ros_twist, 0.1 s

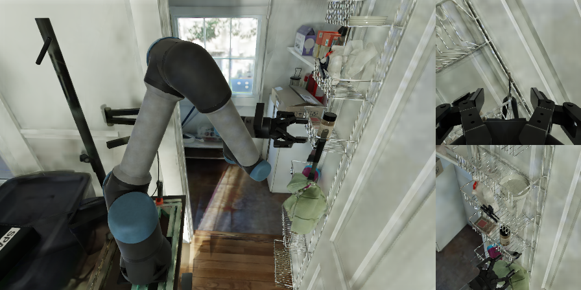R 514 225 323, 94 -33 8, -26 -84 -47, 63. Camera 196 -374 659, 5 84 -54, 100 -6 0

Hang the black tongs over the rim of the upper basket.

twist: {linear: {x: 0.000, y: 0.000, z: 0.000}, angular: {x: 0.00, y: 0.00, z: 0.00}}
gripper: {position: 0.064}
